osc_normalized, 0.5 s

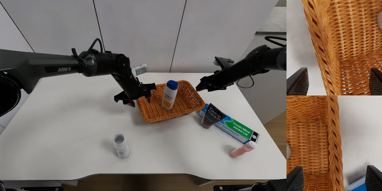R 396 -289 136, 30 35 -89, 21 -93 -30, 61. L 332 -4 123, 10 -32 -94, 10 -94 33, 61. Camera 0 -4 552, 65 -2 -76, -1 -100 1

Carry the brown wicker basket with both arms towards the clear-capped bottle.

[0.075, -0.006, -0.075, 0.065, 0.050, 0.033, -0.20, 0.023, 0.069, -0.037, -0.023, 0.067, 0.111, -0.19]
